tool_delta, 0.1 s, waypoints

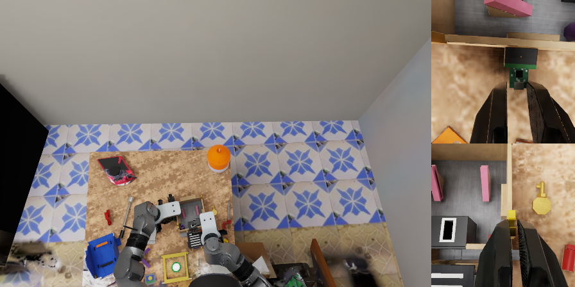R -16 1086 221, -15 70 70, 98 -1 21, 5. L -154 1121 236, 34 94 7, 26 -2 -96, 13. Camera 1146, 1 90 44, 100 -2 0

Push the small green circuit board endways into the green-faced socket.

R500498500501499500495 L512501503500501500487
